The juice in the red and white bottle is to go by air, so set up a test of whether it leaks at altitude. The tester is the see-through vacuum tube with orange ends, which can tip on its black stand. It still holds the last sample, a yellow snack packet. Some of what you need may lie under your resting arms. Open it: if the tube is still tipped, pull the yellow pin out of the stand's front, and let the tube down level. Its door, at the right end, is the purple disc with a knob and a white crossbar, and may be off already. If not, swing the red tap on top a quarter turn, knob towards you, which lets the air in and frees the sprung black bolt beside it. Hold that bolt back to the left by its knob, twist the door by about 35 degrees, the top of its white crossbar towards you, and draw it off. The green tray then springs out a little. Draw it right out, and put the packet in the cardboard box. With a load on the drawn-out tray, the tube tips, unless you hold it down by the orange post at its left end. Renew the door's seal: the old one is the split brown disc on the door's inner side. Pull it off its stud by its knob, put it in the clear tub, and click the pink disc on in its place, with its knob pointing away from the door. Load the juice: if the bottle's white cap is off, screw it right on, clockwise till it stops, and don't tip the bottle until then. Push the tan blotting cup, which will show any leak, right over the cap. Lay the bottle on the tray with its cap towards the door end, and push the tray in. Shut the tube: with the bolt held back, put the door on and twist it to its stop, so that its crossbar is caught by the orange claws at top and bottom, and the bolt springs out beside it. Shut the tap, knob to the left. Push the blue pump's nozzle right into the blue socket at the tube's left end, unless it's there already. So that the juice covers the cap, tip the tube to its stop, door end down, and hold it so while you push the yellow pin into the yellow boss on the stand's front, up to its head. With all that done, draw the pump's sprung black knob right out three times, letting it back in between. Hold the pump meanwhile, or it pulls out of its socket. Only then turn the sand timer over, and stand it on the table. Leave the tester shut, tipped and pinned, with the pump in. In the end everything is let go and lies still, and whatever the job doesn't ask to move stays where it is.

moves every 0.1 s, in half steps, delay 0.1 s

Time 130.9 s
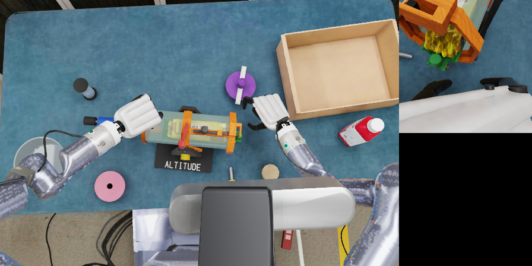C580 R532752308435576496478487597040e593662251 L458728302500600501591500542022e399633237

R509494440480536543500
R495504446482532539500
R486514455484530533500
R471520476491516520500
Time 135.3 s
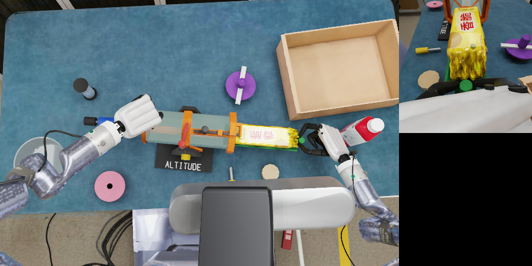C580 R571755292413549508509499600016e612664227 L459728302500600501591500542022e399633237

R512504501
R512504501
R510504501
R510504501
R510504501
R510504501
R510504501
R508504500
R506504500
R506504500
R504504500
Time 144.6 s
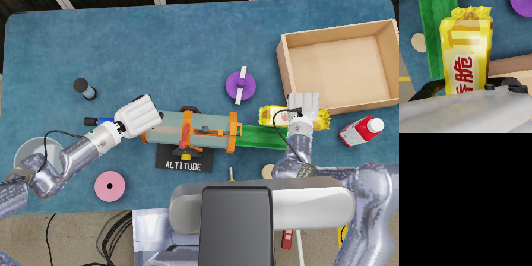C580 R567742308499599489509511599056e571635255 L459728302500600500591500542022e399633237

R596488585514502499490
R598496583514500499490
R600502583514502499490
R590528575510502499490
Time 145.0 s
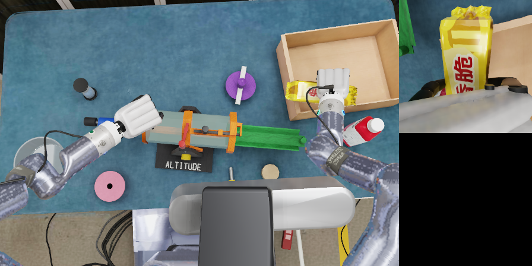C580 R590740328500600500511500599056e582642253 L459728302500600500591500542022e399633237

R577552568508500500490
R538582538
R507596512
R490592501
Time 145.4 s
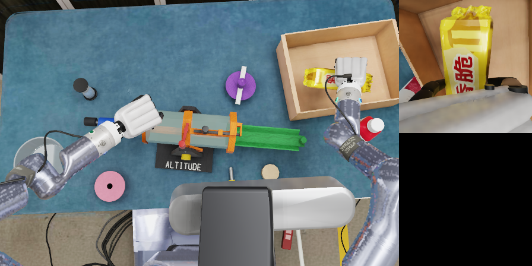C580 R600755336500600503511497599056e586656255 L459728302500600500591500542022e399633237

R496574504
R498556506
R496548504
R496536504
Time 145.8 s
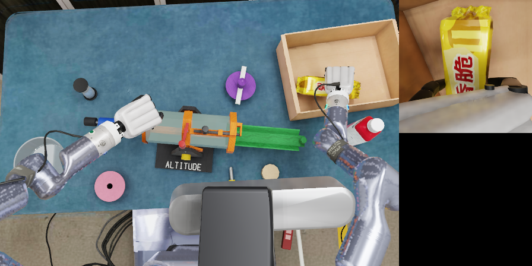C580 R600769336500600503511497599056e585670256 L459728302500600500591500542022e399633237

R496530504
R496516504
R496504504
R496498504
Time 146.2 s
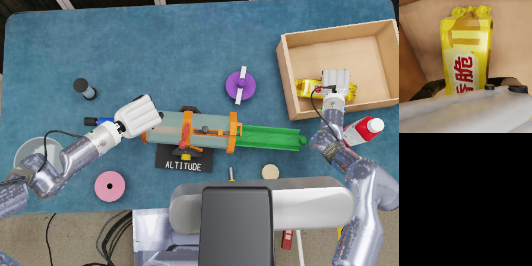C580 R600773336500600503511497599056e584674255 L459728302500600501591500542022e399633237

R496498504
R496498504
R496498504
R496498504
R496498504
R496498504
R496498504
R496498502
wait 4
R500500502500500500534
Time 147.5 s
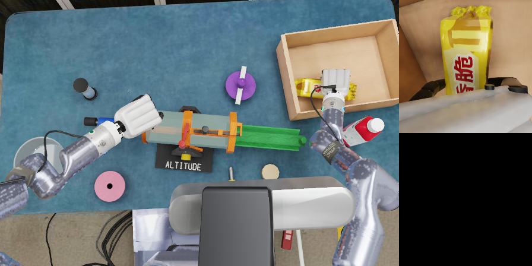C580 R599772336500600503511497599056e584674255 L459728302500600501591500542022e399633237

R500500502500500500534
R500500502500500500519
R498502500500500500505
hold
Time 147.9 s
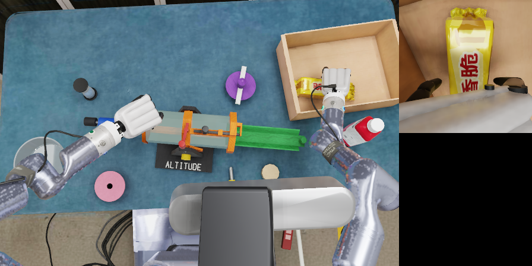C580 R600772336500600504511496599079e584674255 L459728302500600501591500542022e399633237

R498502498
hold
R498486498
R498466498
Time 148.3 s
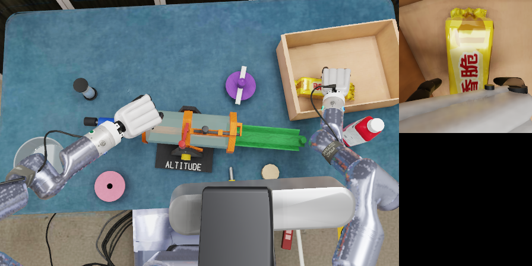C580 R599772336500600504511496599079e584673255 L459728302500600501591500542022e399633237

R500446502
R500438500
R500432500500498500496
R502430498
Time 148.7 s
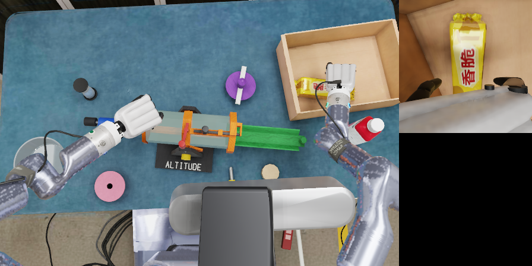C580 R599761336500600504511496599079e586663255 L459728302500600501591500542022e399633237

R487430477502486498500
R472434454502474496500
R464458430502466494500
R460476420506464494500
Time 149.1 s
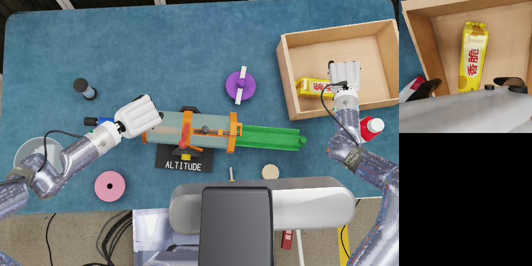C580 R595747331501600506497494600079e592650250 L459728302500600501591500542022e399633237

R455494408506462494500
R455496404506460494500
R455502396504460494500
R458506392504462492500
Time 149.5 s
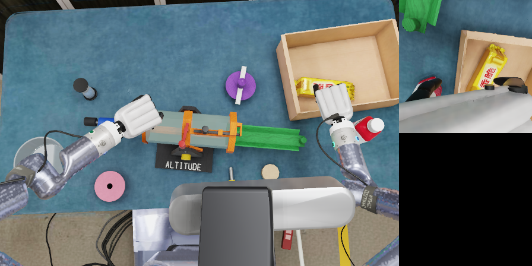C580 R585744313503599512469489594079e601648240 L459728302500600501591500542022e399633237

R454512385505462490500
R452514381505460490500
R448526379501462490500
R446536381501462488500
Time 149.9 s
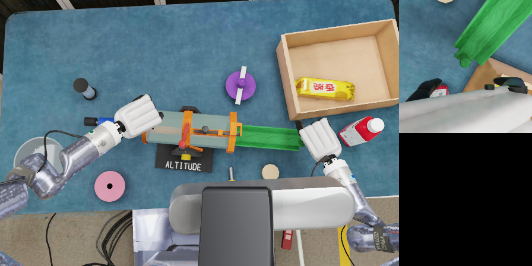C580 R575746290506598518442489581079e608652232 L459728302500600501591500542022e399633237

R444552387499464490500
R443564393499466490500
R445576407499466488500
R444584417499466490500
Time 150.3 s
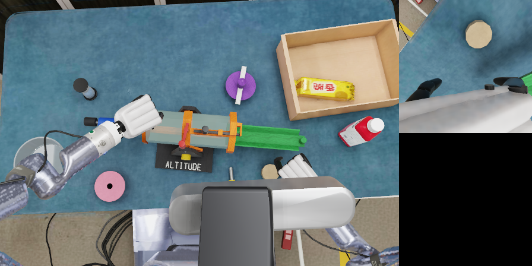C580 R564756268510597521422495562079e612664227 L459728302500600501591500542022e399633237

R453576435498470492500
R461566448498474494500
R479536473500486496500
R495514486
